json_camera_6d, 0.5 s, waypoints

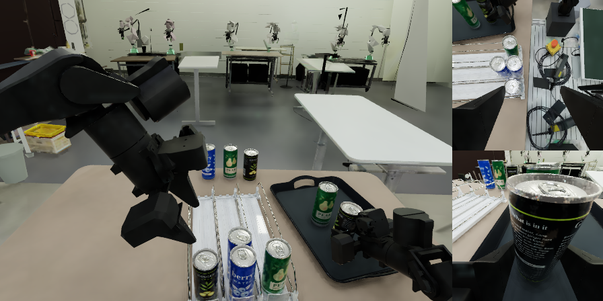R 308 209 666, -33 -8 94, 94 -15 32, 48. L -54 103 383, 51 76 40, 4 44 -90, 75. Camera 552, 2 -88 -47
{"right": {"position": [0.308, 0.209, 0.666], "rotation": [-0.116, -0.985, -0.125, 0.936, -0.151, 0.319], "gripper": 0.048}, "left": {"position": [-0.054, 0.103, 0.383], "rotation": [0.862, -0.468, -0.196, 0.038, 0.443, -0.896], "gripper": 0.075}}

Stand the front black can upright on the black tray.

{"right": {"position": [0.308, 0.221, 0.672], "rotation": [-0.118, -0.985, -0.123, 0.934, -0.152, 0.323], "gripper": 0.006}, "left": {"position": [-0.054, 0.103, 0.383], "rotation": [0.862, -0.468, -0.195, 0.038, 0.443, -0.896], "gripper": 0.074}}
